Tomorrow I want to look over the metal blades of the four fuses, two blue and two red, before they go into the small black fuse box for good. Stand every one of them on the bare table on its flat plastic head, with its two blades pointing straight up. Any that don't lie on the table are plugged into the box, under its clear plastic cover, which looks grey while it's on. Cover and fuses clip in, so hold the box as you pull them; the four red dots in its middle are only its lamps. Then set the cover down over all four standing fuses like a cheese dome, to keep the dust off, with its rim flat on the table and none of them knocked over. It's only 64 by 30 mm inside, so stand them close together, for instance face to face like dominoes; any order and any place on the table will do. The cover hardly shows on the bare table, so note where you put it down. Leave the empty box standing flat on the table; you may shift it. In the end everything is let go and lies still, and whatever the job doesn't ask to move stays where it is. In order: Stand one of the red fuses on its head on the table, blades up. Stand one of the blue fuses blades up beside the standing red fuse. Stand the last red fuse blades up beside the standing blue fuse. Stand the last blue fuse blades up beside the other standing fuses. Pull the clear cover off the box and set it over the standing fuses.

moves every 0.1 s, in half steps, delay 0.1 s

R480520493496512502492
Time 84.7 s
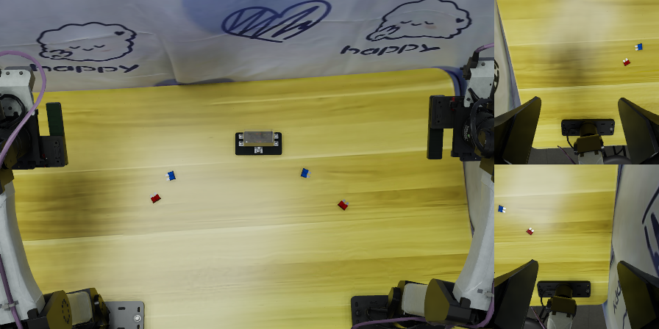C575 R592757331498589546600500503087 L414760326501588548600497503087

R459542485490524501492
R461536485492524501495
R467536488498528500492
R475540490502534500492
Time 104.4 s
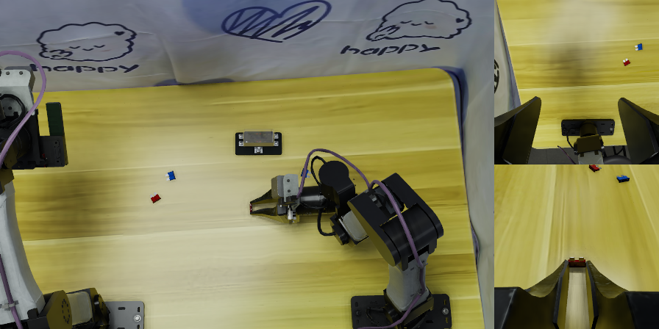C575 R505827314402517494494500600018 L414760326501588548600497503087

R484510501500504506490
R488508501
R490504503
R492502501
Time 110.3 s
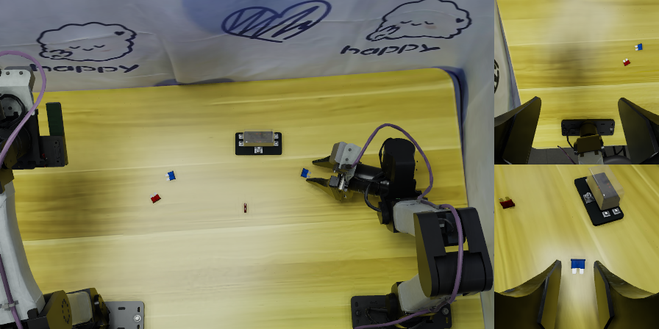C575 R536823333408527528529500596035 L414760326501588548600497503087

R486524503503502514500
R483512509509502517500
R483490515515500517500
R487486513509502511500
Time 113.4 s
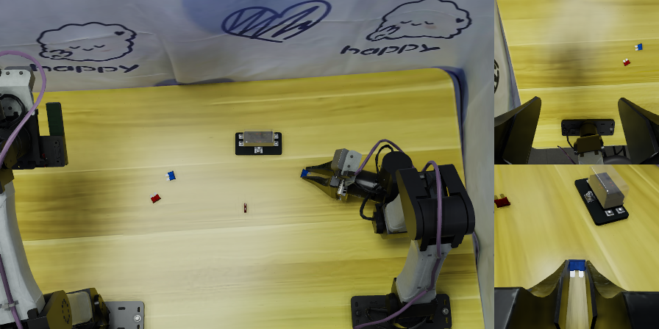C575 R535829333406517529530500596016 L414760326501588548600497503087

R500426502495504488490
R498426500493500480490
R484450493486496467490
R475470484481494459490
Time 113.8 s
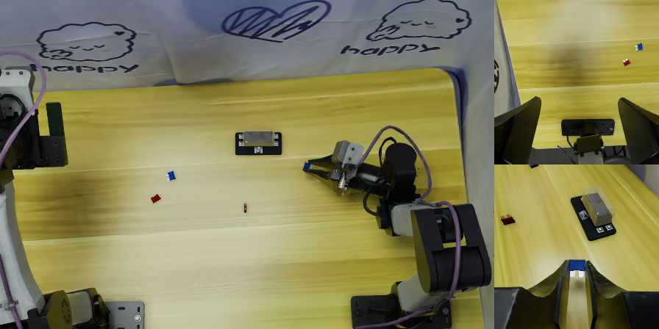C575 R534815335408523531531497595016 L414760326501588548600497503087

R460484465477492452490
R455486455477490448490
R453488455481490447490
R455488459485490447490
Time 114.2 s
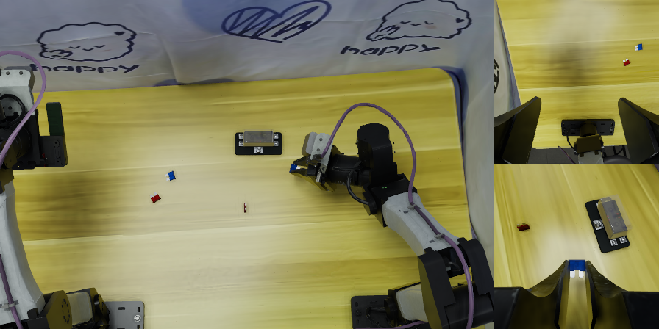C575 R523811331413545519522501598016 L414760326501588548600497503087

R458504461489490447490
R458522463491488447490
R458536465491488447490
R458536467493488445490
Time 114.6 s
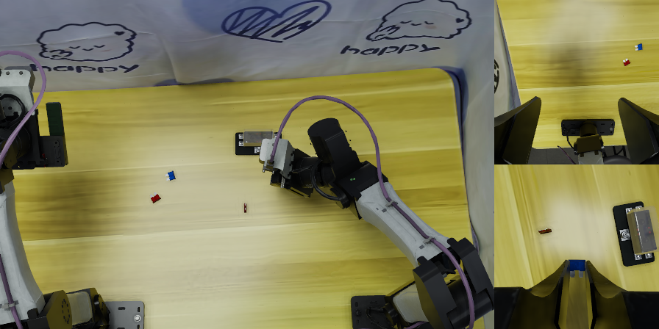C575 R513814324426567508513503599016 L414760326501588548600497503087

R456518471499488448490
R453504475503488450490
R457504475503488454490
R469508478503492458490
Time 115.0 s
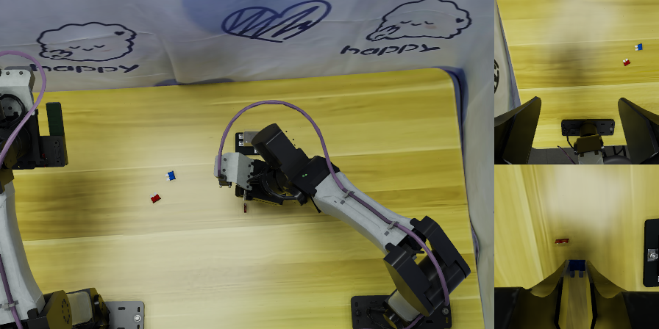C575 R503817319445583500503502600016 L414760326501588548600497503087

R481510481500494462490
R487506483502496468490
R489502487502498474490
R491498489503498480490
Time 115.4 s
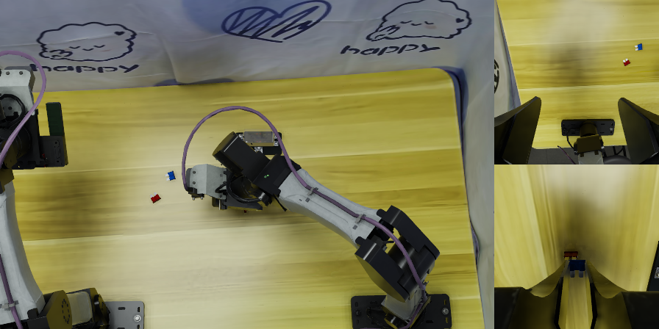C575 R498821316459591498498501600016 L414760326501588548600497503087

R493496492503500484490
R490494493503500486490
R488494493501500488490
R486494493501498488490
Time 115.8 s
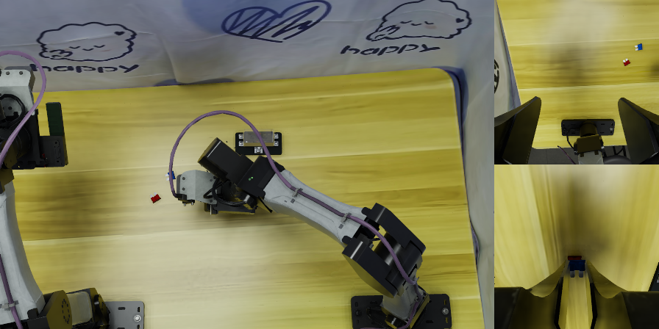C575 R496822315466594498497501600016 L414760326501588548600497503087

R489494491501498490490
R494490494503500492490
R498488496
R498486498
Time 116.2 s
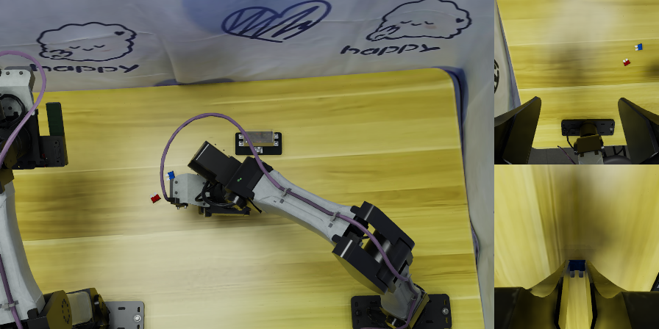C575 R495823314470595497496501600016 L414760326501588548600497503087

R496486500
R496484500
R496488500
R498492500
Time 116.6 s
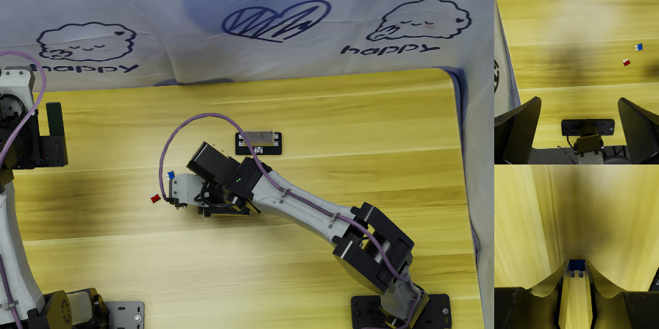C575 R494822314470596498496501600016 L414760326501588548600497503087

R500494500
R500496500
hold
hold
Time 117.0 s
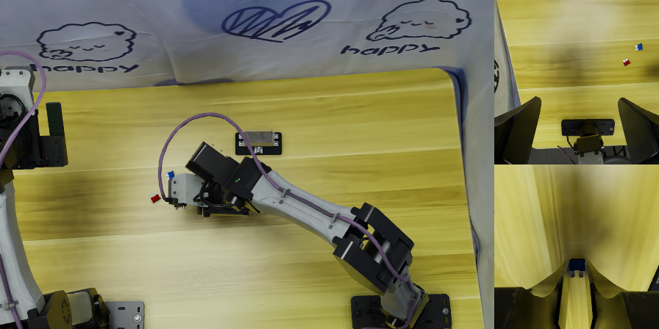C575 R495822314471596498496501600016 L414760326501588548600497503087

R500504500501500488490
R502510500502500474490
R504518498500500462490
R518530495499500452490
R533532492497502446490
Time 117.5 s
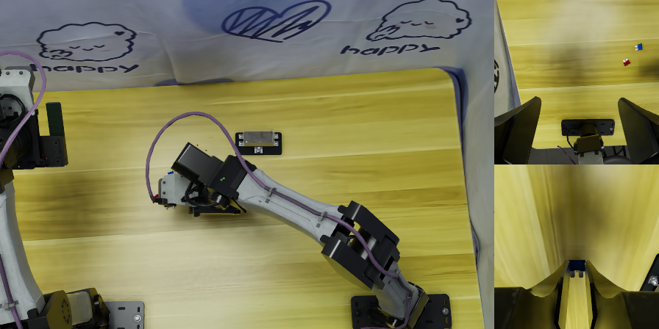C575 R491822315482598500495499600016 L414760326501588548600497503087

R539530492498502444490
R541526493500504444490
R543522491500502442490
R545522491498502444490
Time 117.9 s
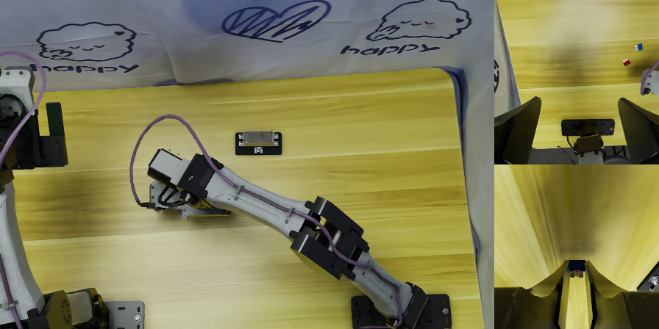C575 R490826315504600501496499600016 L414760326501588548600497503087

R547520491497502446490
R549514489497502456490
R547512489496502466490
R541510491498502474490
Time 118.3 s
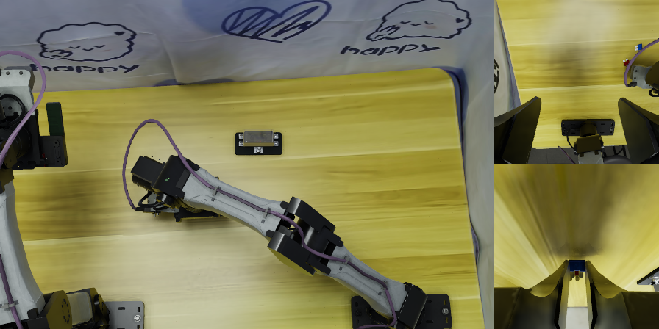C575 R492829315521598501496500600016 L414760326501588548600497503087

R530508494497502482490
R526510496497500486490
R524510494497500486490
R522508493497500488490
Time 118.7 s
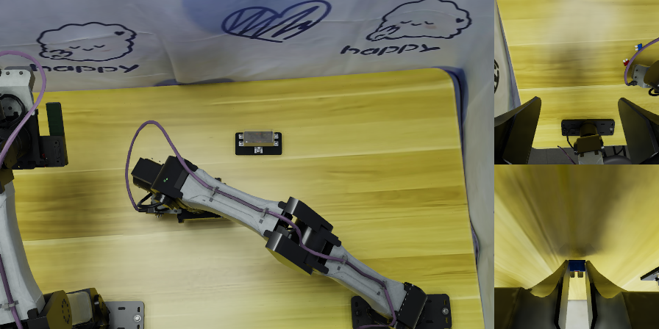C575 R493829315524597501497499600016 L414760326501588548600497503087

R522508493497500488490
R522508493497500488490
R522510495497500488490
R518510495497500490490
R512508497496500494490
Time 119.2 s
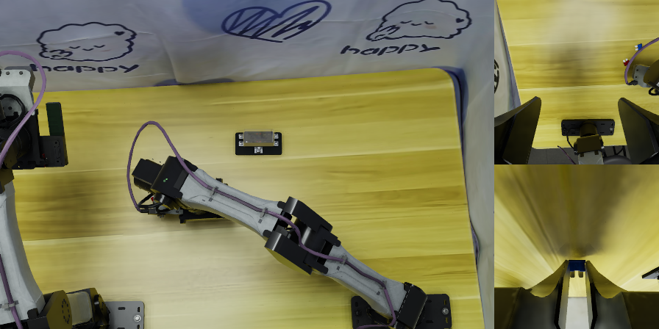C575 R495830314527596501497500600016 L414760326501588548600497503087

R508504497
R506500498
hold
hold
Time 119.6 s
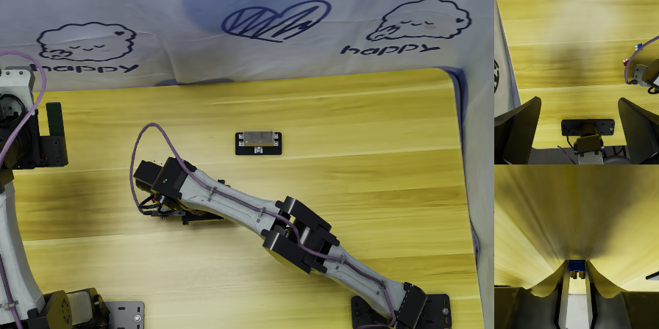C575 R496831314529596500497501600016 L414760326501588548600497503087

R498496502
R498496502
R498496502
R498496502
hold
hold
hold
R498496500
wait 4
R498498500500500500520
R498498500500500500520
R498498500500500500518
hold
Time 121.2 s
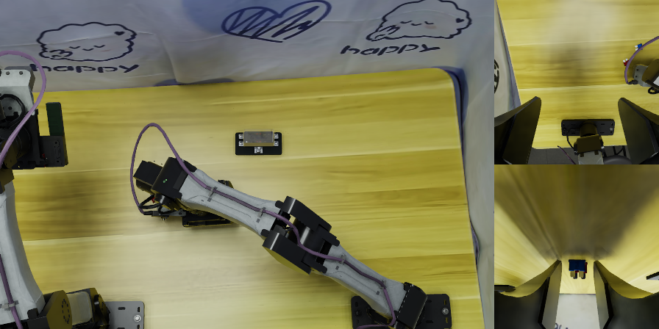C575 R496831314530596499497502600035 L414760326501588548600497503087

hold
R496498502
hold
hold
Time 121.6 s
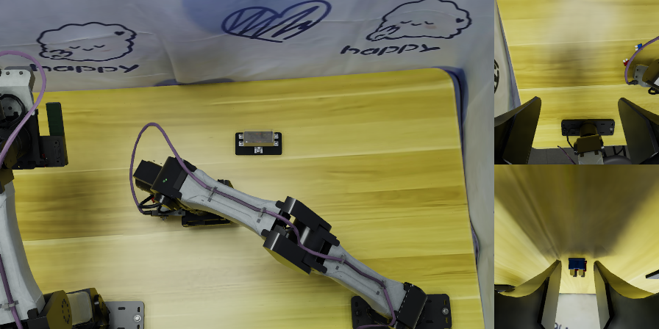C575 R495830314529596500497501600035 L414760326501588548600497503087

R502506500
R502506500
R502506500
R492488497500500504500 L522520497494490502492
R482468499499500510500 L542540495490482503492
R482468499501500510500 L540538495492482503495
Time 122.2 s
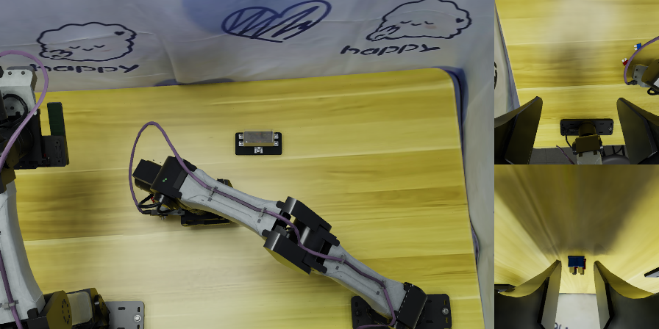C575 R495828314528596500497501600035 L418764326502590544600496504080

R486450499501500516500 L530540496496476504492
R492436495499502522500 L524544498500470504492
R490412495498502530500 L532558496500470502495
R488416495500502528500 L524540502502476502500
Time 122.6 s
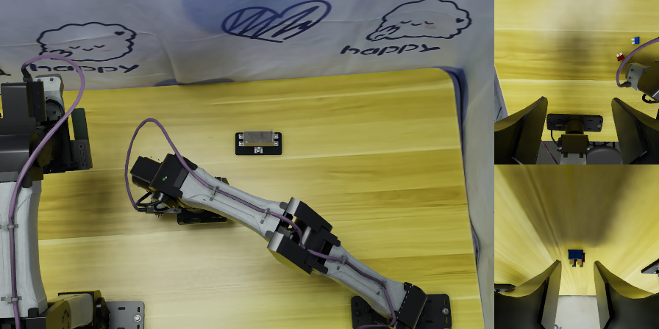C575 R493823313522598499497501600035 L425774324498593537599498512072

R502426502502508528500 L522540505504474502492
R522446505500514524500 L524546508504474502492
R532454508500520524500 L534564500500474500495
R511462515504518526500 L524544502502478500500
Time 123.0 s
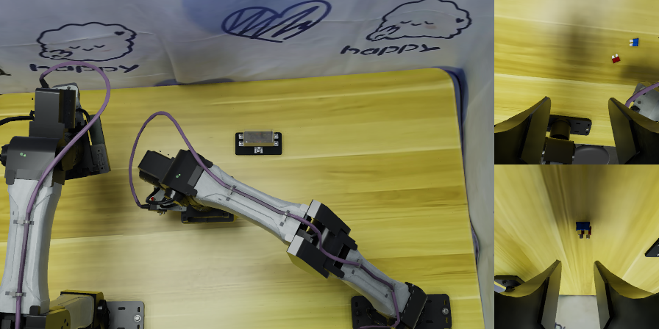C575 R498815312517599496501504600035 L431784323495594533598498520065

R509460517508522529500 L522542505504476500493
R515462515510528529500 L524548508504476500493
R531460514508532529500 L532566502500476500500
R517462517510528527500 L522548503502480502500
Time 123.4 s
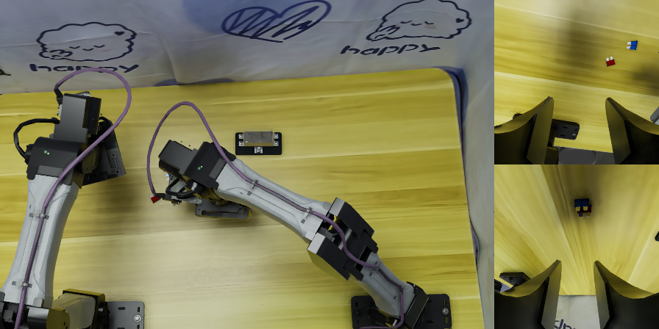C575 R505811313511599495511503599035 L436793322493595529596498528058

R517460519512528529500 L522550507502478500493
R519464517512530527500 L526558508500478500493
R533462514510534527500 L532578502496476500495
R519466519510528525500 L524562504496480502500
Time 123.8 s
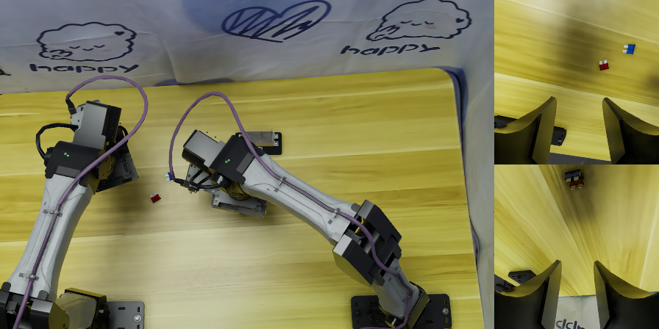C575 R513806314505600496524502597035 L441802321492596527593498536052

R519462519512528525500 L526560506496478502492
R523464516512530525500 L530562508498476500492
R537462514512534525500 L538578500494476500495
R523466516513528523500 L526560500494480500500
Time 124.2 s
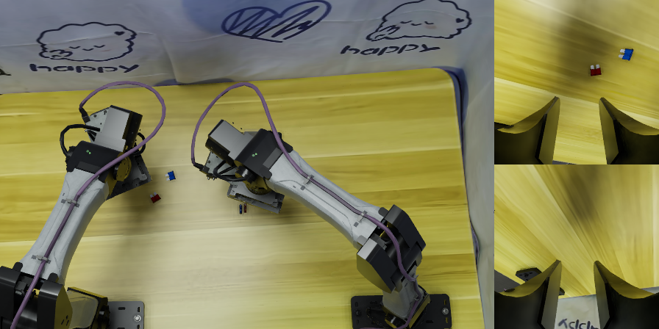C575 R520802315501600498537502593035 L446812321491597523590498543044

R521464519514528525500 L528558502496478500492
R523468517515528523500 L532562504496476498492
R539466517515532523500 L540578497492476497495
R523468517515526521500 L528562494492480499500
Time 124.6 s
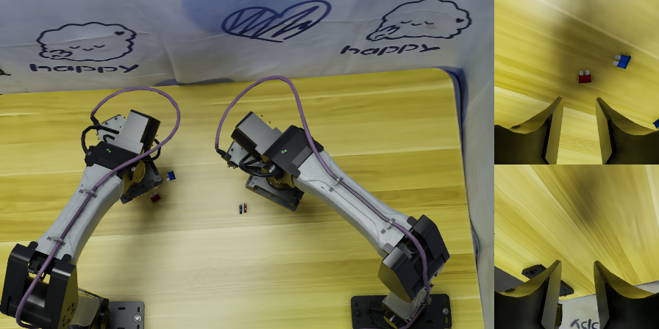C575 R528797316496600501549501587035 L451822321491598519586498551037

R529462520517530523500 L516534497496486500500
R539460519517534523500 L506512500500490500500
R543464519517534521500 L500506496500494500500
R547456521519536521500 L499508492
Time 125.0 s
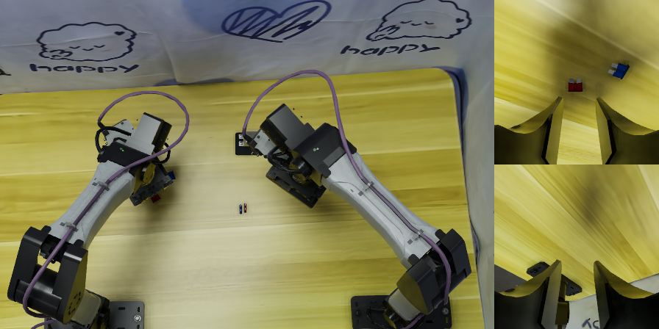C575 R536792317492599506562501579035 L454825322491598519583497556037

R549454517519536521500 L499508490
R545462515517534519500 L499506492
R553460511517536517500 L498504494
R557458510517536515500 L496502494
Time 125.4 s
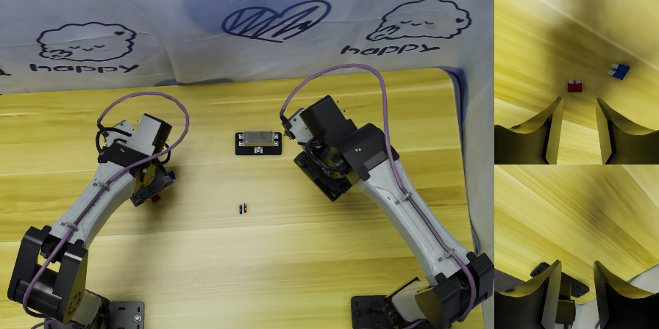C575 R545786319487598515574500567035 L454826322491598518582497557037

R554462507515534513500 L496502494
R556458508515534513500 L498502496
R558454508515534513500 L498502496
R556452510517532513500 L498502498
